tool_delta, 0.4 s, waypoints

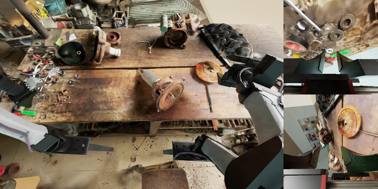R 375 430 357, 26 48 84, -15 88 -46, 76. L -640 589 247, 0 100 0, 76 0 -65, 41. Camera 613, -2 89 45, 100 2 0

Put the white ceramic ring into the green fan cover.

R500500500500500500499 L503501506500499500501
